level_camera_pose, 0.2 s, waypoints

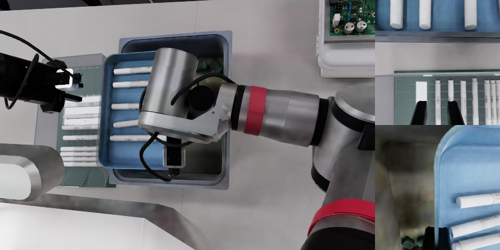R -210 701 121, -23 97 0, -97 -23 2, 2. L -473 712 201, 40 92 -1, -1 -1 -100, 22. Camera 856, -26 96 15, 97 26 0
R448675280477597500403477502002 L382678300540592499499499400022

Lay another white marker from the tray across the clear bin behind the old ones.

R448675280477597501403477502000 L396668301542591500499500400020
